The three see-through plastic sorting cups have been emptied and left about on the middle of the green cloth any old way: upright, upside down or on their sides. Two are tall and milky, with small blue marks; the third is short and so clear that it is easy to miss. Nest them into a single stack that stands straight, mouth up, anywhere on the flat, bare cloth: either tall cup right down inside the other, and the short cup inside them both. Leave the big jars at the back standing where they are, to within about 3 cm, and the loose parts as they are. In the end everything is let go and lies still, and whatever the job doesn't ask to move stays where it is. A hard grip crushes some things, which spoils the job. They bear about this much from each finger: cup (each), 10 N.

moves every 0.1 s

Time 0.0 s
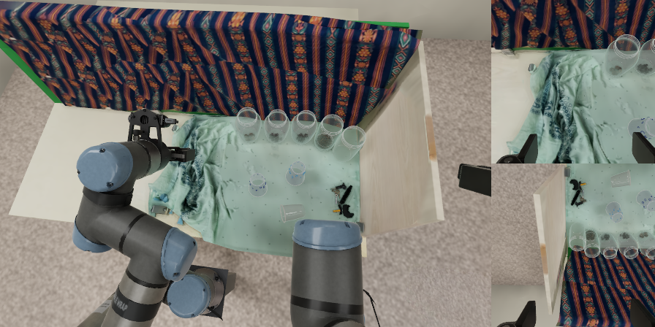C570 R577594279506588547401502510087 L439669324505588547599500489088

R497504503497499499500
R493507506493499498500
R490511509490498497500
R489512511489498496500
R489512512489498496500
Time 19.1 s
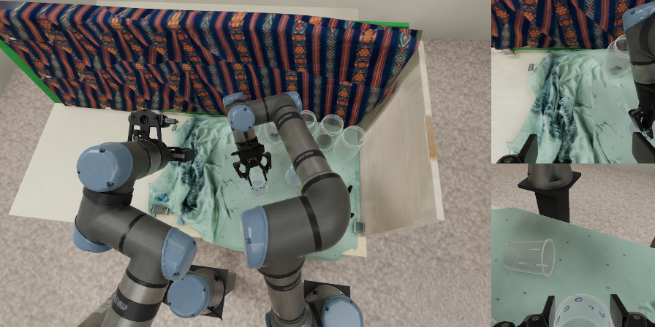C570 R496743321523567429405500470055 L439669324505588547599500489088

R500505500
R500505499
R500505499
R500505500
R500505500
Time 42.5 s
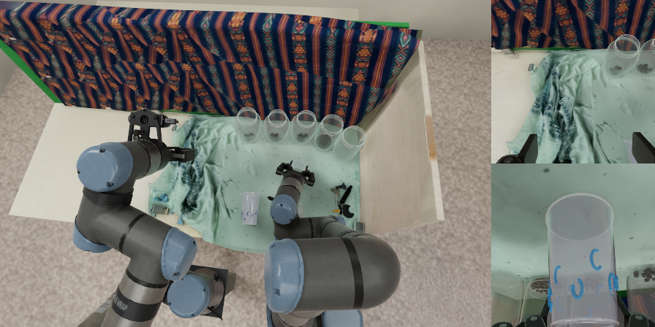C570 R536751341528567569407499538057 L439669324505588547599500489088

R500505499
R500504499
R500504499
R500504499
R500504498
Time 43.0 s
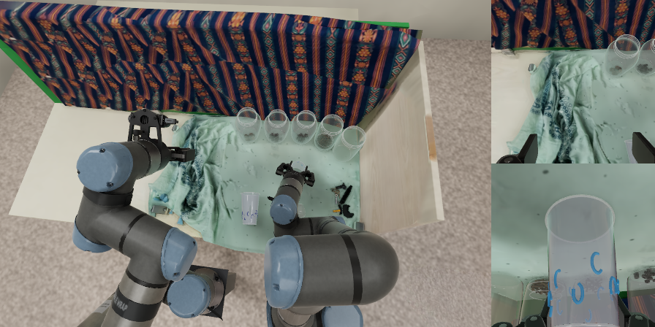C570 R536752342528567569407499538057 L439669324505588547599500489088

R500505498
R500500500
hold
hold
hold
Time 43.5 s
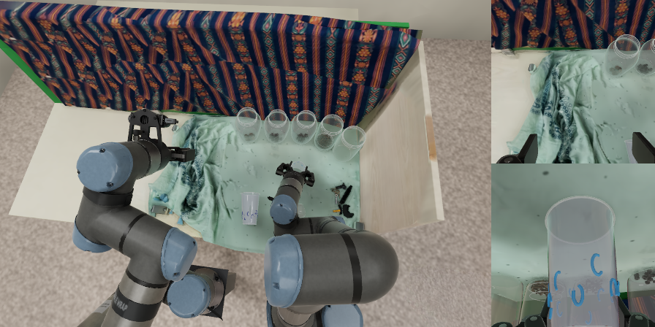C570 R536752342528567569407500538057 L439669324505588547599500489088

hold
hold
hold
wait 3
R500486500
R500471500
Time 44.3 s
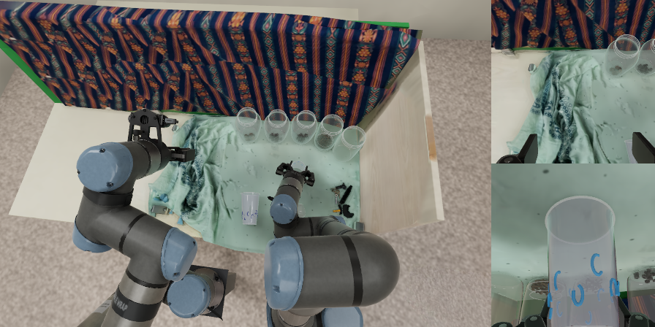C570 R536751342528567569407500538057 L439669324505588547599500489088

R500457500
R500447500
R500457500
R500469499
R500482499
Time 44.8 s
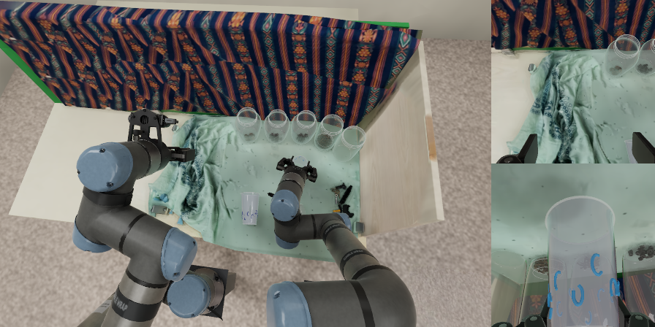C570 R536739342528567569407500538057 L439669324505588547599500489088

R500491499
R500496500
hold
hold
hold
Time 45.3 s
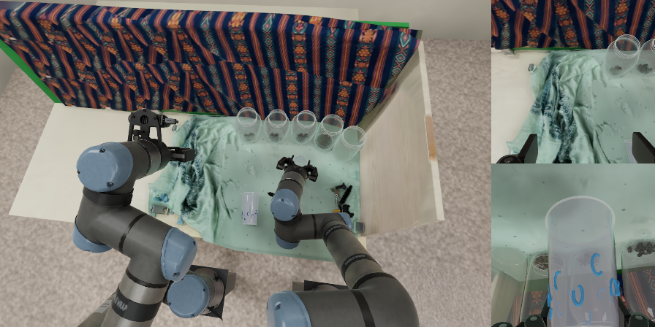C570 R536737342528567569407500538057 L439669324505588547599500489088

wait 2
R496505499495498495500
R492509499489496490500
R488513498484493486500
R486515498480492483500
R485516497478491481500
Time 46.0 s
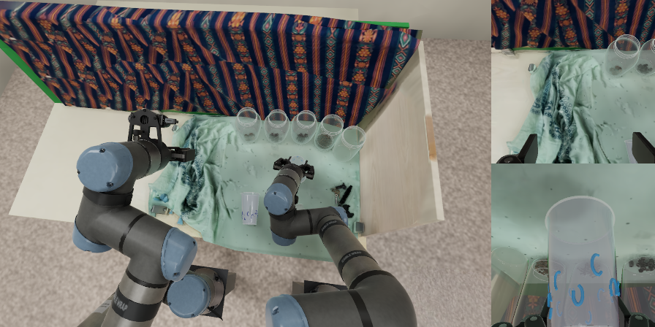C570 R533740341532572562406513533057 L439669324505588547599500489088

R484517497477491480500
R484517497477491480500
R483517497476490480500
R483517497476490482500
R483517497475489483500
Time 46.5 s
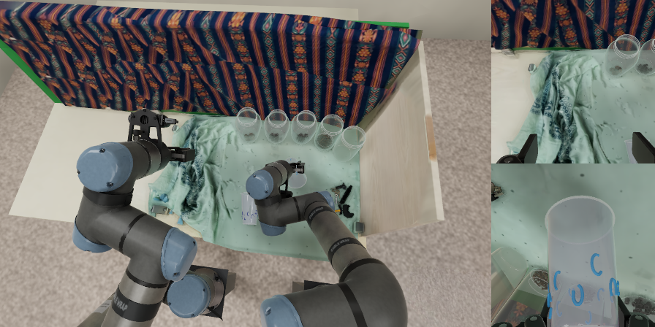C570 R528745341541578547409538518057 L439669324505588547599500489088

R483517496474489484500
R484517496473489485500
R484516496473489486500
R484516497473489486500
R484516497473488487500
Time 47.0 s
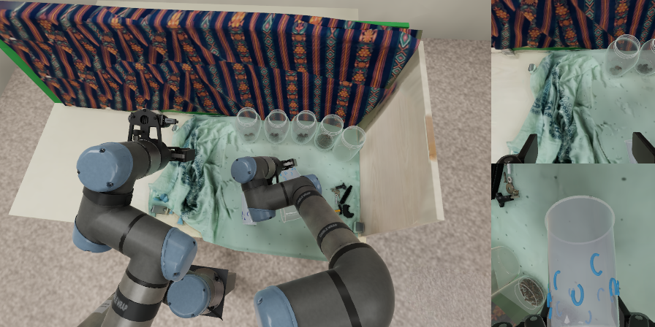C570 R523750340549582530415553495057 L439669324505588547599500489088

R483516497472488487500
R483517497472488489500
R483517496471488490500
R483517496471488492500
R483517496471489493500
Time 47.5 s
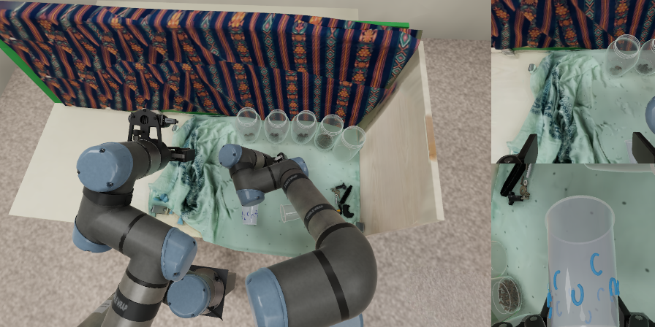C570 R519754339555582514423557471057 L439669324505588547599500489088

R483517496470489494500
R483516497470489494500
R483516497470489495500
R484516497471489495500
R487513497477491497500
